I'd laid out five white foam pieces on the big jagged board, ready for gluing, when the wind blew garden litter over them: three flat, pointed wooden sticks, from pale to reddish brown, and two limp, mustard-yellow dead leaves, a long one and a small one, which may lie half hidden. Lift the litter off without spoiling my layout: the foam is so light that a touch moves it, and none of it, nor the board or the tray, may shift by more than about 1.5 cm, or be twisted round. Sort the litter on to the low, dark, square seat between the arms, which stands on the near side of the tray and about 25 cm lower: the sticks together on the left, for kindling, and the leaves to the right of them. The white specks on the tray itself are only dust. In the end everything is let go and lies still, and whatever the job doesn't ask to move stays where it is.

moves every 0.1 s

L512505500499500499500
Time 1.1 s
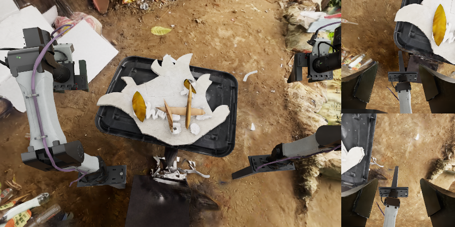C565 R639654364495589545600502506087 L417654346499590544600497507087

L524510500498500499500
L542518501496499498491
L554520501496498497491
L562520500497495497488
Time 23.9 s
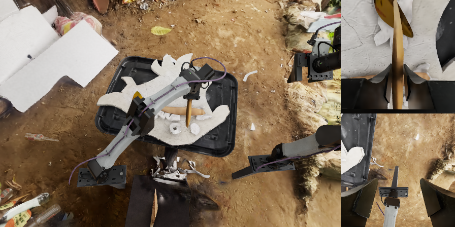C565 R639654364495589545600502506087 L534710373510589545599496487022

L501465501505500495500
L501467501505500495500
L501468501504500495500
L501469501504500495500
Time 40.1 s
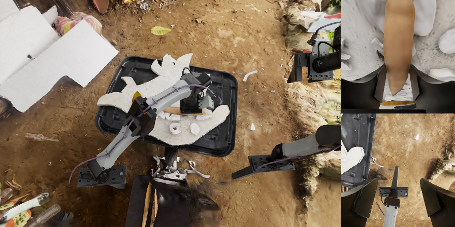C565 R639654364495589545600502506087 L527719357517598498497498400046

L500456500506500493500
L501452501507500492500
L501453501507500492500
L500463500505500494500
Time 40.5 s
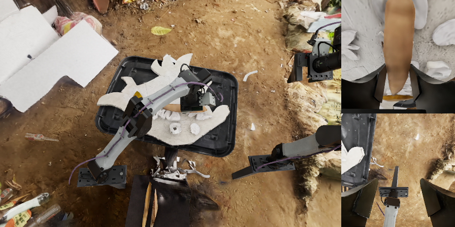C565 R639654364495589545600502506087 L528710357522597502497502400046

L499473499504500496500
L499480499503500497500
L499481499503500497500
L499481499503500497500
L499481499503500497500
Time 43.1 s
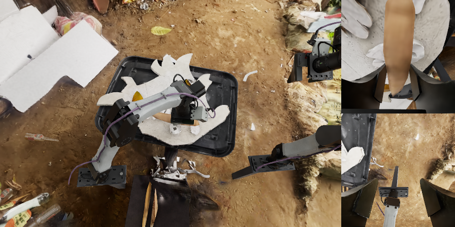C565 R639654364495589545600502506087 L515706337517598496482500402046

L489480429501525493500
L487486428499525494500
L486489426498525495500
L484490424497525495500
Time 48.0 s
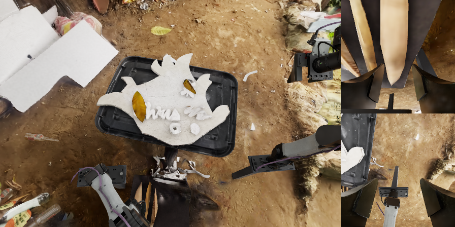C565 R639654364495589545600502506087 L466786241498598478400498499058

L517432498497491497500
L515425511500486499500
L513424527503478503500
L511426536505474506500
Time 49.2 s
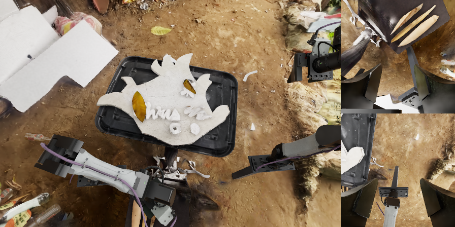C565 R639654364495589545600502506087 L490719259519596478430498429066

L489454552504464508505
L488458551503464506505
L487463551503464505500
L486466551503465504500
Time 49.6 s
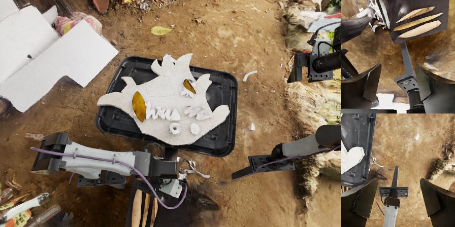C565 R639654364495589545600502506087 L490709274520597485461494408071

L486470551502465504500
L485473551502465503500
L484477550502465502500
L483481550502465502500
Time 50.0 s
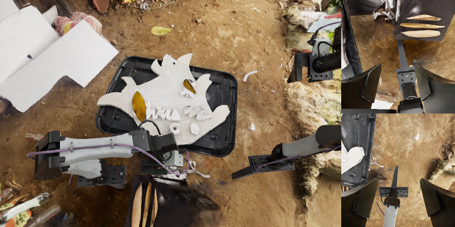C565 R639654364495589545600502506087 L488704289522597492498492400071

L482484550501465502500
L482486551501465502500
L482490551501466503500
L482494550500466504500
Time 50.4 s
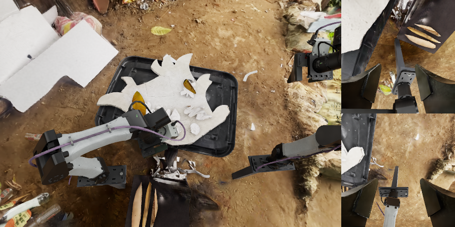C565 R639654364495589545600502506087 L484701306524597499535490407071

L481495550499466503500
L481495551500466503500
L482494551500465502500
L484494551500465501500
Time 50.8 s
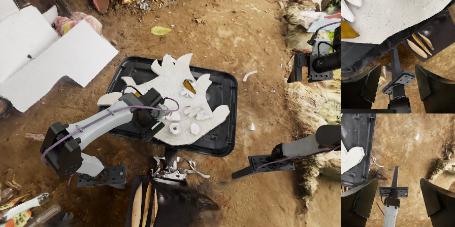C565 R639654364495589545600502506087 L480702321522598503566488426071

L484494552501465501500
L484494553501465501500
L485494554502464501500
L485494554502464501500
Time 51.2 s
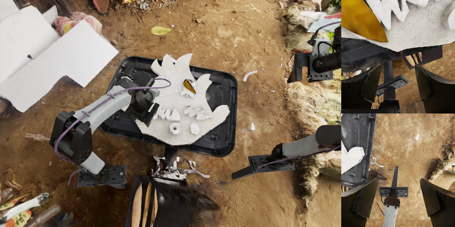C565 R639654364495589545600502506087 L476702337520598507588486454071

L484495554502463501500
L483495554502463501500
L482498555501462502500
L482501555500462502500
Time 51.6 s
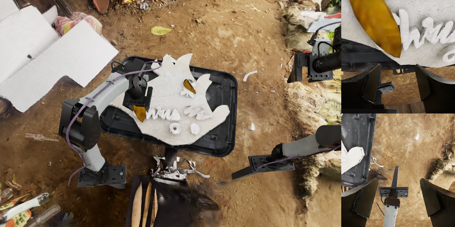C565 R639654364495589545600502506087 L472703353517598512598484488071

L483511547497466504500
L483520540495470505500
L486520525495479505500
L488517514495487505500
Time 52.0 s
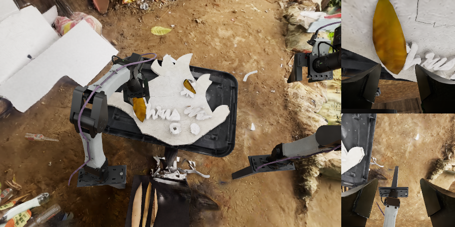C565 R639654364495589545600502506087 L470711364512599509598486515071

L490508508498492505500
L491502508500495504500
L491498506501497504500
L490497506501497504500
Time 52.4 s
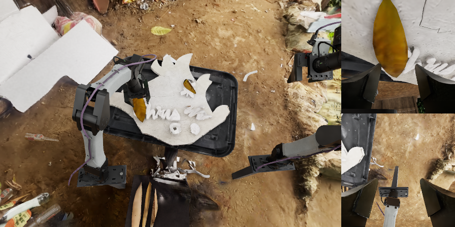C565 R639654364495589545600502506087 L470713364512599507597487518071

L490496506501498504500
L490496506501498504500
L490496505501498504500
L490497504501498504500
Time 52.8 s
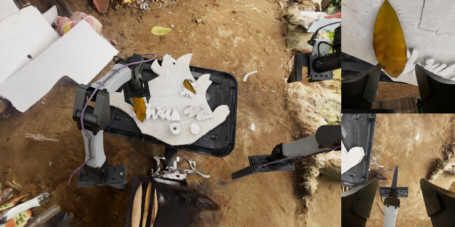C565 R639654364495589545600502506087 L470713366511599508597488519071

L490497502500498504500
L492499500499498503500
L495499498
L498500497
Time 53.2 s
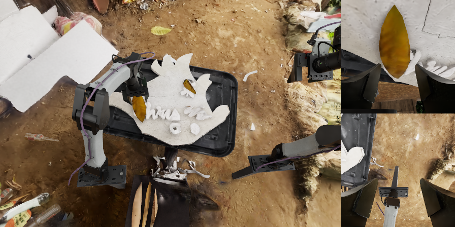C565 R639654364495589545600502506087 L468712366508599508597490520071

L499500497
hold
hold
hold
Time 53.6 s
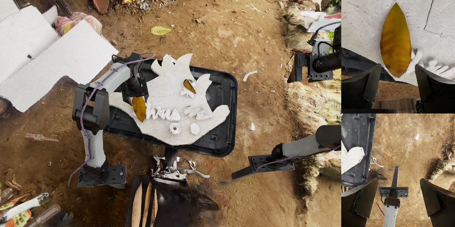C565 R639654364495589545600502506087 L468712366508599508597491521071

hold
L500507500499500500505
L500513499497500501505
L500516499496500501500
L499517500496500501500
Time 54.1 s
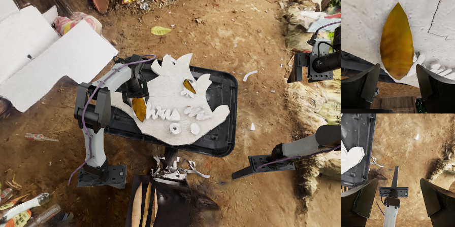C565 R639654364495589545600502506087 L468716365506600504598493521075

L500512501
L500508502499500500500
L501504503
L501504503
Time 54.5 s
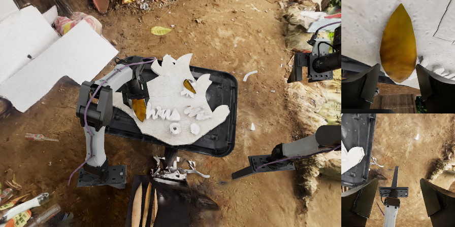C565 R639654364495589545600502506087 L467718365506600501598494521075

L501502503
L501502503
L501502503
L501502503
L501502503501500500488
L501502503501500500488
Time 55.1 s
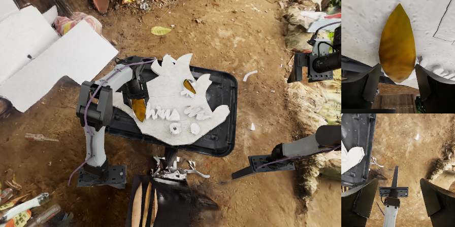C565 R639654364495589545600502506087 L467719365506600501598494521068

L501502503501500500492
L500502502
L501497503
L501493503503500499500
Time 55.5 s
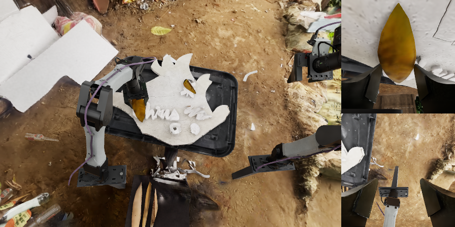C565 R639654364495589545600502506087 L467719365506600501598494521065

L501482503506500498500
L500472502508500497500
L500460502512500496500
L500448502515500495500
